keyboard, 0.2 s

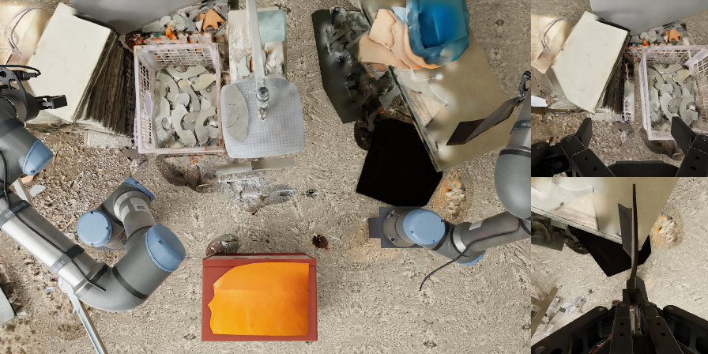R 848 1143 420, -27 93 -26, 70 0 -71, 9. L -612 1027 377, -1 88 48, 100 -1 4, 88. Camera 1736, 1 99 14, 100 -2 0

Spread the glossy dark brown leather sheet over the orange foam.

R> a69 r17 w19 i1 q10 x9
